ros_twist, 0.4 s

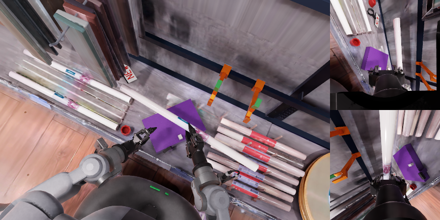R 445 14 241, 70 60 -38, -51 6 -86, 28. L 367 136 205, 72 -28 -63, 59 -21 78, 63. Camera 181 -19 1291, 26 13 -96, 45 -89 0

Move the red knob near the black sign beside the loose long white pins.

right_twist: {linear: {x: -0.026, y: -0.045, z: 0.090}, angular: {x: -0.13, y: 0.01, z: 0.31}}
right_gripper: {position: 0.016}
left_twist: {linear: {x: -0.144, y: 0.194, z: -0.123}, angular: {x: -0.07, y: -0.20, z: -0.39}}
left_gripper: {position: 0.063}
